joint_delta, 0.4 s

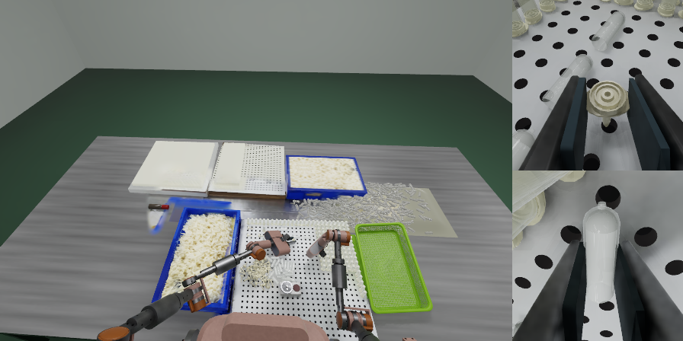R joints 132 -95 -85 -67 -3 96 134, 575 -265 17, 21 7 -97, -69 72 -10, 13. L joints -126 -106 152 -44 -50 16 27, 624 -152 36, 42 -77 -48, -88 -48 0, 19. Camera -58 7 1268, 71 5 -71, 6 -100 -1

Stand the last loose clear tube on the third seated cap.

R506520469494533512524494 L505476457544431498617498
